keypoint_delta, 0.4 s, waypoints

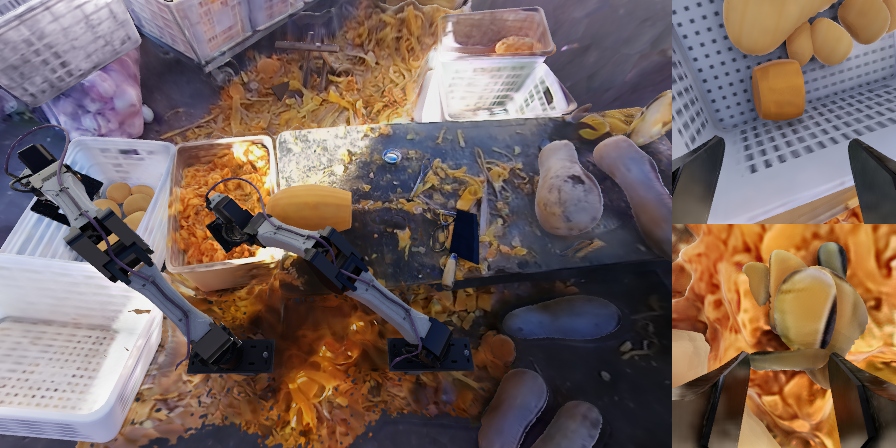R -330 977 497, -63 69 36, 62 16 77, 54. L -699 838 521, -53 81 25, 31 -9 95, 87. Camera 1193, 0 87 49, 100 0 0

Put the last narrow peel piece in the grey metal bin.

R488498510491480515482480507 L500500500501500504498500495
